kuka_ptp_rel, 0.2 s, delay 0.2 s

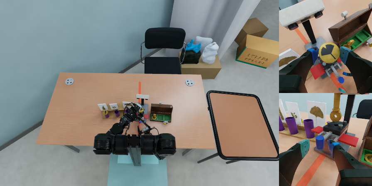R joints 3 1 -36 26 9 -2 65, 253 -24 75, 89 46 2, 46 -89 0, 35. L joints -10 -16 39 93 -15 0 32, 328 -26 169, 67 -52 -53, -64 -77 -4, 40. Camera -179 -37 1311, 50 2 -87, 1 -100 -1

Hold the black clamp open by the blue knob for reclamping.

R: PTP_REL {A1 0.04, A2 -0.10, A3 -0.11, A4 -0.35, A5 0.22, A6 -0.09, A7 0.42}
R: GRIP(0.0)
L: PTP_REL {A1 0.00, A2 0.07, A3 0.05, A4 -0.05, A5 0.07, A6 0.04, A7 -0.02}
L: GRIP(0.0)
